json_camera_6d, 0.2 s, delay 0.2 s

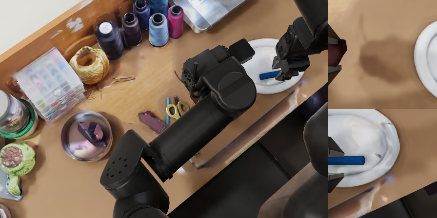R 319 -105 968, 0 28 96, 19 94 -27, 26. L 91 -37 929, 0 27 96, 54 81 -23, 33. Camera 965, 0 -26 -96
{"right": {"position": [0.319, -0.105, 0.968], "rotation": [0.981, -0.186, 0.053, 0.194, 0.943, -0.272], "gripper": 0.026}, "left": {"position": [0.091, -0.037, 0.929], "rotation": [0.840, -0.523, 0.142, 0.542, 0.808, -0.229], "gripper": 0.033}}

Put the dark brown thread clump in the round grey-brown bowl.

{"right": {"position": [0.318, -0.108, 0.962], "rotation": [0.981, -0.186, 0.054, 0.193, 0.945, -0.263], "gripper": 0.026}, "left": {"position": [0.089, -0.040, 0.917], "rotation": [0.840, -0.523, 0.143, 0.542, 0.810, -0.222], "gripper": 0.000}}
